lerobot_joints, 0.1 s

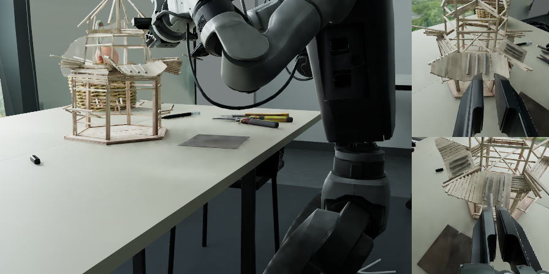R joints -34 -37 -7 -38 88 79 -31, 314 -73 177, 75 50 -43, 56 -83 0, 3. L joints -32 52 5 -31 -68 62 -6, 331 85 203, 70 -65 -31, -68 -73 0, 11. Camera -128 922 199, 38 -91 -18, -92 -39 0
{"right_j1.pos": -34.1, "right_j2.pos": -37.5, "right_j3.pos": -7.0, "right_j4.pos": -37.8, "right_j5.pos": 87.7, "right_j6.pos": 79.0, "right_j7.pos": -30.8, "right_grip.pos": 4, "left_j1.pos": -31.9, "left_j2.pos": 51.7, "left_j3.pos": 5.0, "left_j4.pos": -31.3, "left_j5.pos": -68.1, "left_j6.pos": 61.8, "left_j7.pos": -6.0, "left_grip.pos": 13}

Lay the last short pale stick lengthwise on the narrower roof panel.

{"right_j1.pos": -42.2, "right_j2.pos": -31.9, "right_j3.pos": 0.3, "right_j4.pos": -27.9, "right_j5.pos": 82.2, "right_j6.pos": 74.4, "right_j7.pos": -41.0, "right_grip.pos": 0, "left_j1.pos": -31.9, "left_j2.pos": 51.7, "left_j3.pos": 5.0, "left_j4.pos": -31.3, "left_j5.pos": -68.1, "left_j6.pos": 61.8, "left_j7.pos": -6.0, "left_grip.pos": 13}
